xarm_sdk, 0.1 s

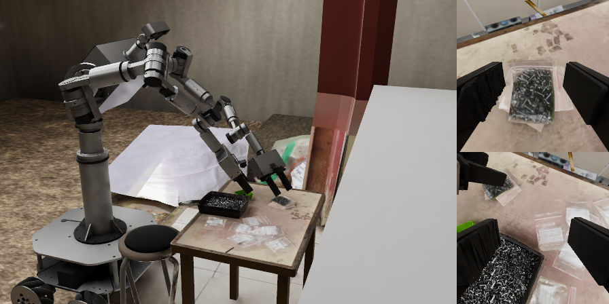R 552 -157 134, 52 26 -81, 46 -89 1, 72. L 655 4 61, 63 -28 -72, -41 -91 0, 63. Camera 1024 -1686 848, -31 89 -34, 94 33 0
right.set_servo_cartesian([551.8, -157.3, 134.1, 179.5, -35.8, 27.4])
right.set_gripper_position(848)
left.set_servo_cartesian([655.0, 4.0, 61.0, 179.9, -43.8, -24.0])
left.set_gripper_position(749)

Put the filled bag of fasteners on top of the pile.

right.set_servo_cartesian([550.7, -154.3, 134.6, 179.7, -35.9, 27.5])
right.set_gripper_position(850)
left.set_servo_cartesian([656.2, 3.5, 62.9, 179.6, -44.2, -23.5])
left.set_gripper_position(746)
